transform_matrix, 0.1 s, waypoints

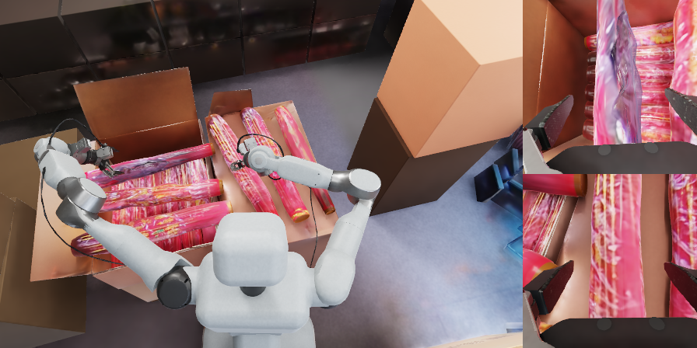R 571 68 864, 47 25 -85, 48 -88 0, 100. L 548 594 891, 37 -38 -85, -90 -36 -24, 100. Camera -170 -32 2023, 51 1 -86, 1 -100 -1
right matrix: 0.743 0.479 0.467 0.571 0.406 -0.878 0.253 0.068 0.531 0.002 -0.847 0.864; gripper: 0.100
left matrix: 0.211 -0.904 0.371 0.548 -0.853 -0.356 -0.381 0.594 0.477 -0.236 -0.847 0.891; gripper: 0.100

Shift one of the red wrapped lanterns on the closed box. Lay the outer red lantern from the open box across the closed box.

right matrix: 0.743 0.479 0.467 0.571 0.408 -0.878 0.252 0.067 0.530 0.003 -0.848 0.865
left matrix: 0.191 -0.915 0.356 0.554 -0.869 -0.326 -0.373 0.601 0.457 -0.238 -0.857 0.879
